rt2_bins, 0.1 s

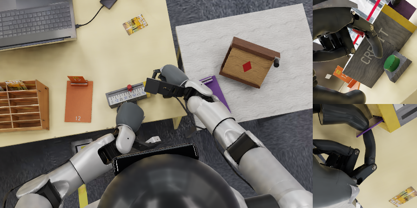R 421 -67 53, -3 69 -72, 100 6 1, 0, tips 49 122 88, 41 127 115, 16 103 60, 2 115 66, -20 114 63. L 321 38 49, 32 42 -85, -73 68 6, 51, tips 57 -98 113, 46 -165 113, 21 -111 51, 1 -118 56, -19 -119 55. Camera 153 -28 1260, 16 -3 -99, -19 -98 0

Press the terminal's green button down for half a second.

0 128 128 128 128 128 128 255 128 128 128 128 128 128 128 128 128 128 128 128 128 128 128 127 128 128 127 129 129 122 128 128 128 128 128 128 128 128 128 128 128 128 128 128 128
